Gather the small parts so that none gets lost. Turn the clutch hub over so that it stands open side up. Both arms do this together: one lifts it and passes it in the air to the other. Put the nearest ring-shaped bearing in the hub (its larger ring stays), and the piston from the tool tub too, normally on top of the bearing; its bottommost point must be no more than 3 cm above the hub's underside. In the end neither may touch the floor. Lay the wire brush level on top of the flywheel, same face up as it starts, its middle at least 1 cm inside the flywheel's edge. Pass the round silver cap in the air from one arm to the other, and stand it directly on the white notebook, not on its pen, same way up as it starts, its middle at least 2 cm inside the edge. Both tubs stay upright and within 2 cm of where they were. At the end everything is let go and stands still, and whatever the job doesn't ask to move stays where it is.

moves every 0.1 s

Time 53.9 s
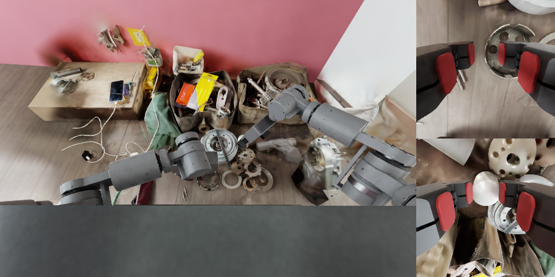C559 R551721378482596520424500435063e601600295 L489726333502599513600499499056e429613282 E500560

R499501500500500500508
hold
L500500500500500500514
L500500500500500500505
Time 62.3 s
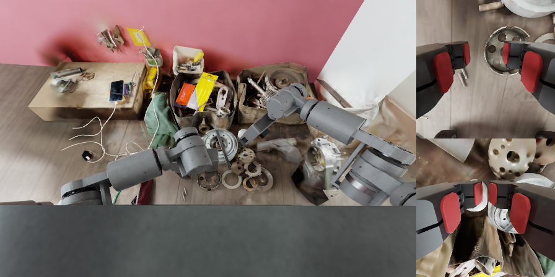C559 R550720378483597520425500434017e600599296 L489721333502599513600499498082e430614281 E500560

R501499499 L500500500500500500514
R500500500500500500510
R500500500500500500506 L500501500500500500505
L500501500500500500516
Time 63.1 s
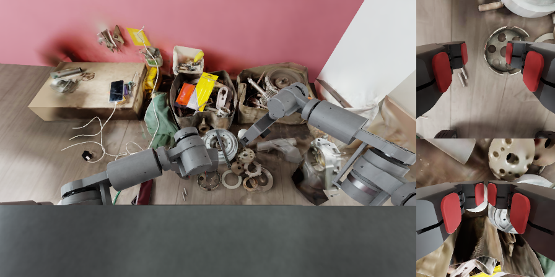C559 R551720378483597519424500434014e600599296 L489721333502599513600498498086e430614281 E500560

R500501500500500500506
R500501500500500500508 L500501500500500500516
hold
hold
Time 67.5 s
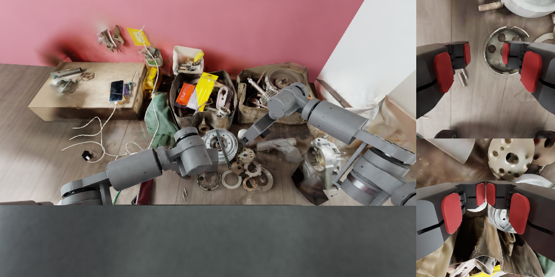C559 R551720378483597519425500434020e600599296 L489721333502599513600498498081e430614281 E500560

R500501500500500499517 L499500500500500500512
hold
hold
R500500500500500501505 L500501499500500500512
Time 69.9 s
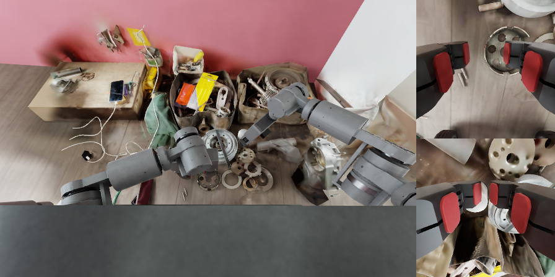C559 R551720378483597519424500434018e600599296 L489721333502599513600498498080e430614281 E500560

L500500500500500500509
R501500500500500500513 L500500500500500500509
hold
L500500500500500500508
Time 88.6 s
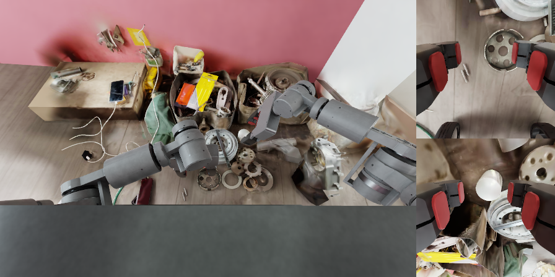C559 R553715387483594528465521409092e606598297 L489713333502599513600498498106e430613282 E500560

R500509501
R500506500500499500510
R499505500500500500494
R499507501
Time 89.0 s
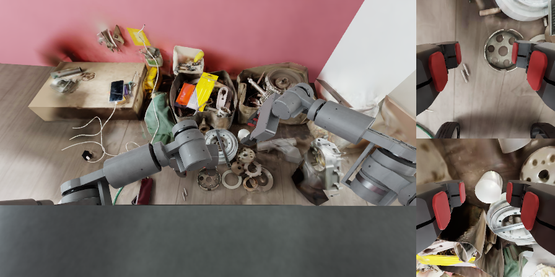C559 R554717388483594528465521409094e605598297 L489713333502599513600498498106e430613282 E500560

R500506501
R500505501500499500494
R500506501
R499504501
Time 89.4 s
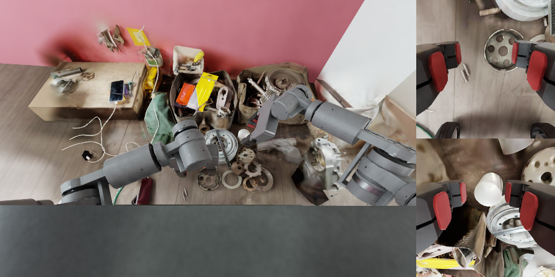C559 R554720388483594528466521408089e603598297 L489713333502599513600498498106e430613282 E500560

R499504500
R500504501e493504498
R500503501500500500494
R499503500
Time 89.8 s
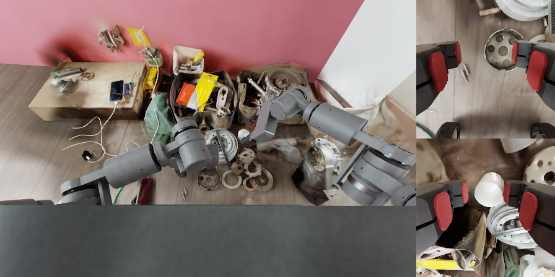C559 R554721388482594528466521408084e600599296 L489713333502599513600498498106e430613282 E500560

R499503500
R499502500500500500494
R499503500
R500504500500500500495
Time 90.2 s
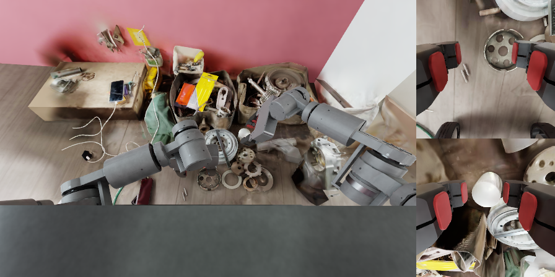C559 R554722389482594528466521408075e599599296 L489713333502599513600498498106e430613282 E500560

R499503499
R500503499500500500507
R500503500500500500493
R499503500500500500494
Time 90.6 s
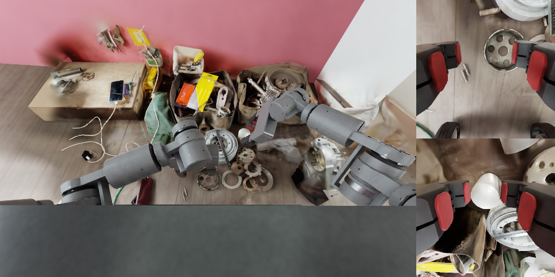C559 R554723389483594528466521408068e599600296 L489713333502599513600498498106e430613282 E500560

R499504499
R499503499500500500480
R499502498500500500472
R499502498500500500460
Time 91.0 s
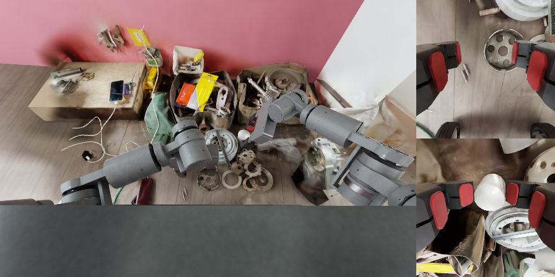C559 R553724388483594529466522408040e598600295 L489713333502599513600498498106e430613282 E500560

R500502499500500500469
R500501499500500500471
R500501499500500500471
R500502499500501500471
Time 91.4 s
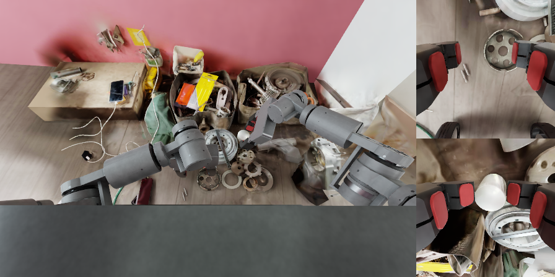C559 R553724388482594529466522408038e598600295 L489713333502599513600498498106e430613282 E500560

hold
hold
hold
hold
R499488496 L501494501502506498500
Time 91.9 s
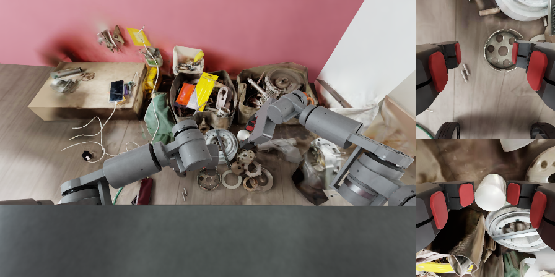C559 R552724388482594529466522409038e600600295 L490712333503599514600497496106e428614282 E500560

R498475493 L502487501504512497500
R500466491 L502481502507519495500
R501461491 L503476502508523493500
R498462484498506501490 L504473502509525493500
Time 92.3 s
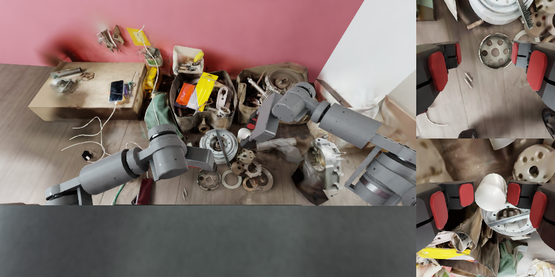C559 R551710382483594528464520409038e609600295 L491703334517596521594491467106e416619281 E500560

R490463477496513503490 L501474503509526493500e466515487
R485476472494521504490 L503473503509526493500e470514484
R481488469493526505490 L502474503509526493500
R477493468492528506490e480514491 L504473505509526493500
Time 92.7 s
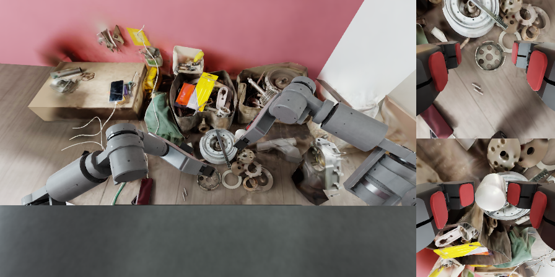C559 R544700371485596525435510424038e608602294 L493691335536590523573489432106e401623278 E500560

R478496468492528506490e478514490 L505473505509526493500e470501497
R475496469493528506490 L505472506510526492500e472500496
R477496470493527506490 L505473505509525492500
R477496469492528506490 L507476501509526492500
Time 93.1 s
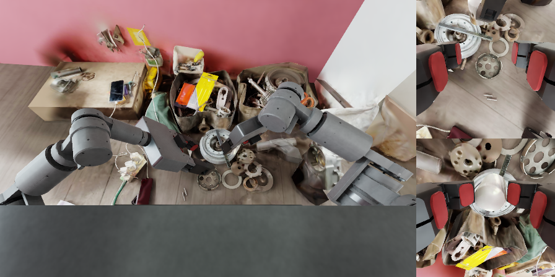C559 R534698358485597521410495457038e599607290 L495680337554582518540494408106e388621280 E500560

R477496469492528506490 L508477501509526492500
R475496468493527506490 L514493502506519495500
R476496469493527506490 L520507505504512496500
R481497474494524505490 L518512503502505498500
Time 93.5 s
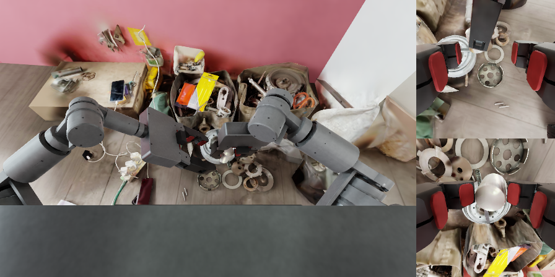C559 R524696345484597517401484498038e591610285 L501679338563577510516500401106e382616283 E500560

R484497478495520504490e493502496 L514513502
R487498483496514503490e499499501 L507508502
R491499488497510503490 L501502500
R496499494498505501490
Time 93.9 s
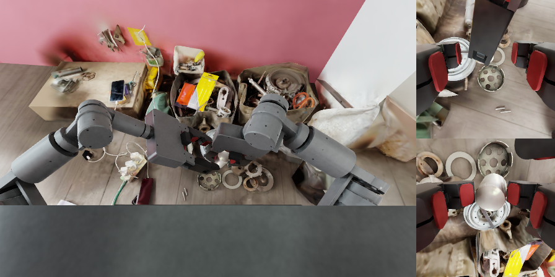C559 R519695339483597515404480518038e589611284 L504681339564576511516500401106e384617283 E500560

hold
hold
hold
hold
L507510501500501498500
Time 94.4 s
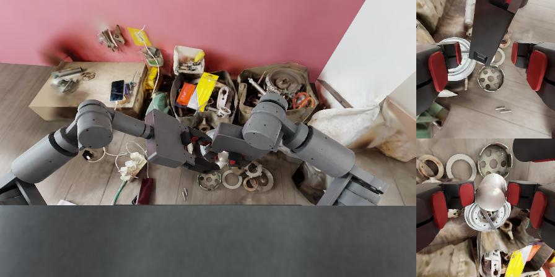C559 R519695338483597514404480519038e589611284 L504681339564576510516500401106e384617283 E500560

L513520503500502495500
L516526503500503494500
L518527503500503494500
L517524502500503494491
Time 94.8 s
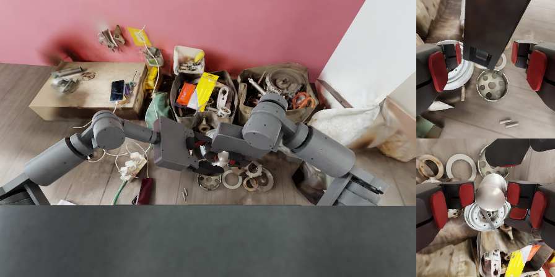C559 R519695339483597514404480519038e589611284 L510692340570571507511499401098e386619281 E500560

L516520501500502495491
L513514501500501498496
L511510501
L506506501500500500472
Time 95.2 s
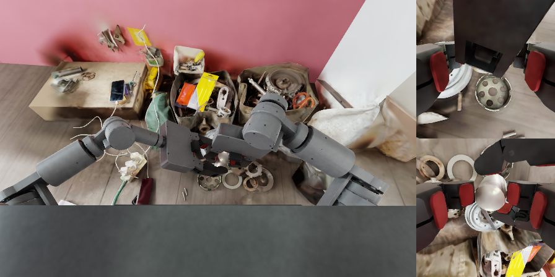C559 R519695338483598514404481519037e589611284 L515698340572569506510499400076e389620281 E500560

L503502500500500499465
L501500500500500499471
L501500500500500500489
L501500501500500500471
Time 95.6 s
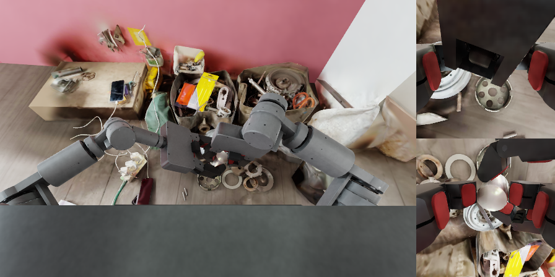C559 R518695338483597514404480518036e589611284 L515699340572569506510499401041e390620280 E500560

L501500500500500500471
L501501500500500500472
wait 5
R500499500500500500540
R500498500500500500540
R500497500500500500540
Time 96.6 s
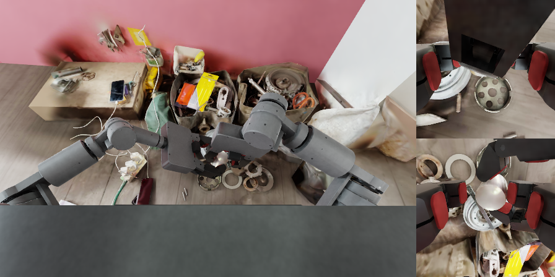C559 R518694338482597514404480518071e589611285 L515699340572569506510499400041e390620281 E500560

R501496500501500500534e509496507
R504486498500500500540e511493511
R505476496500500500511
R506468495500500500505
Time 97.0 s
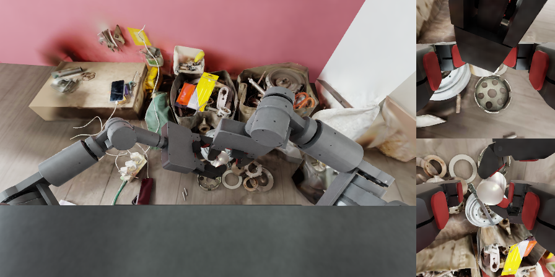C559 R520689338483597515404480518102e591608287 L516699340573569506510499400040e390620281 E500560

R507464495
R511475493501489499500e513488514 L488499498500498500490
R513485492502478498500e521489514 L474498496500496500490
R512498491502473497500 L458496493501494499490
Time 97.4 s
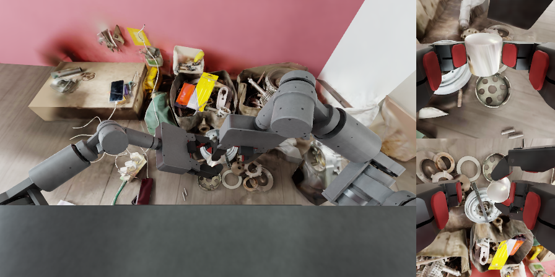C559 R525678334482598513402482497106e597604292 L509697340573568510514499401040e383621276 E500560

R513508493502473497500 L445497490501493499490
R511511493502472498500 L439497489500493499490
R511512493502471497500 L438497489500492499490
R512512493502472497500 L438497487500492499490
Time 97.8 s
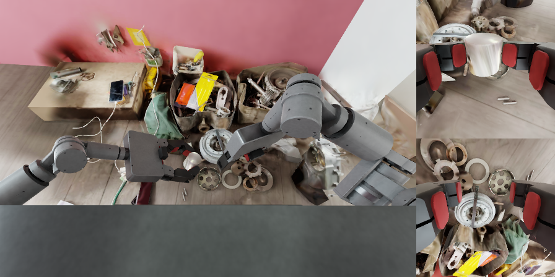C559 R529682331482598508411487456106e604603293 L483695336572566519525500403040e363621259 E500560

R511512494502472497500 L437496487500492500490
R511513494502471497500 L438497486500491500490
R511513493502471497500 L439496487501491499490
R511512493502472497500e505501499 L437498492501491499490
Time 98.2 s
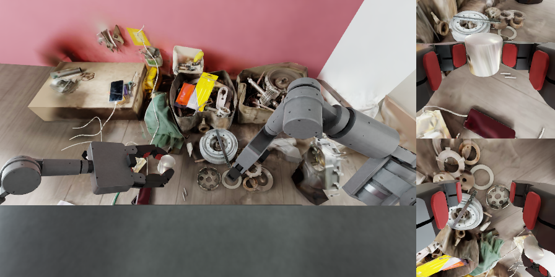C559 R534687328484599504434492425106e608601294 L459693333570565528537500407040e347613242 E500560

R511512493502472497500e504502498 L436500495501490499490
R511513493502471497500 L437499496502488498490
R511513493501471497500 L437500492501488498490
R511512493501472498500 L438502485501487498490
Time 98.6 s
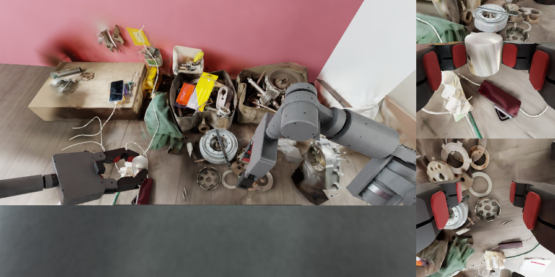C559 R538692325488599500471496404106e610601294 L432692332566563541551502414040e337600225 E500560

R511512494502472498500 L440502481502485498490
R512513493502471497500e502503497 L443504472503482498490
R511513493502471497500e501504497 L446505467504480498490
R510513493502471497500 L447507468505477497490
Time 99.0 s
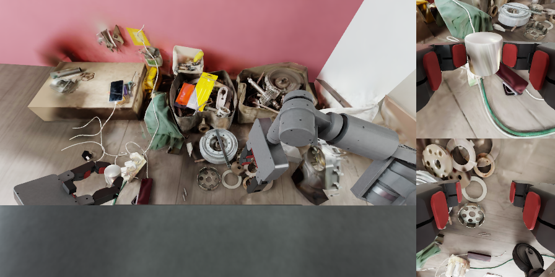C559 R544698322493600498519499402106e612601294 L404693321552558563574506433040e353596193 E500560

R510513493502472497500 L451508468505475496490
R511515493502472497500 L448509471506473497490
R511518493502472498500 L445510473506473497490
R511524493502472498500 L446509474507473497490
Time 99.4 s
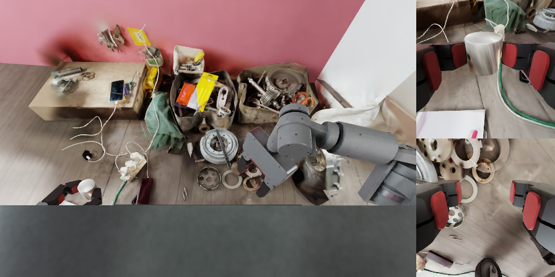C559 R548705319498600499558501419106e614601293 L380698309525550583594507467040e385600176 E500560

R511530494502472497500 L444509474508471497490
R507535496501483498500e499513490 L444509474508471496490
R502538498501494499500e497516487 L445509475508472496490
R500530499 L448512475508473497490
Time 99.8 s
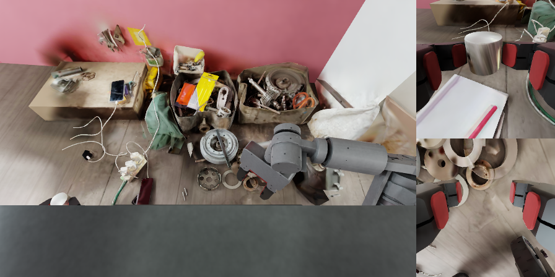C559 R551718318501600501573500432106e614605290 L359702299495541591600504503040e407606180 E500560

R500521500 L450511477508474498490
R500510500 L463518484506480498490
R499503501 L476526491504488499490
L490524497502495499490e485515515
